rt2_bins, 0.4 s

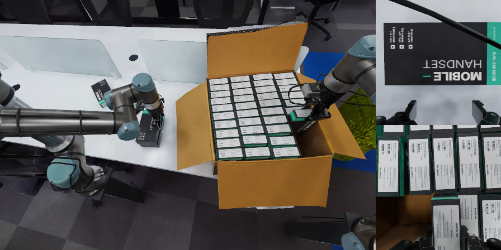R 390 -322 249, -1 3 -100, 98 20 0, 41. L 341 319 108, 0 0 -100, 99 11 0, 82. Camera -62 20 879, 46 18 -87, 19 -98 -10

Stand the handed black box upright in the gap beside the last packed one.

0 128 128 122 128 128 128 236 128 128 128 128 128 128 15
